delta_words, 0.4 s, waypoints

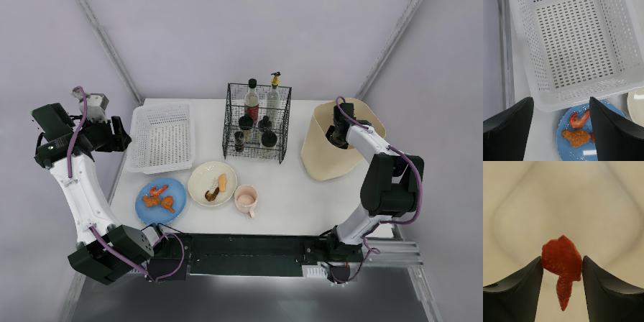R 356 753 490, 20 90 39, 88 1 -48, 38. L -394 546 416, 8 56 83, 100 0 -9, 56. Camera 837, -1 86 51, 100 1 0

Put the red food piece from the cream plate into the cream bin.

R left 5 down 41 near 18 tipnear 6 cw 1 tipleft 2 close 38 L right 0 tipaway 0 close 1
